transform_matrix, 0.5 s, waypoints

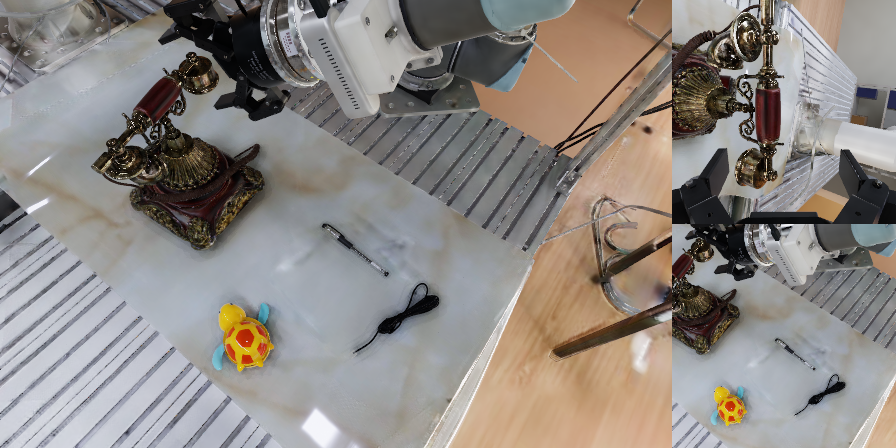R 521 -72 317, 24 -81 -53, 16 -50 85, 88. Camera 732 300 656, -40 -28 -87, -62 78 3
matrix: 0.957 0.164 0.238 0.521 0.289 -0.504 -0.814 -0.072 -0.014 0.848 -0.530 0.317; gripper: 0.088

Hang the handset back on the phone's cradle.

done
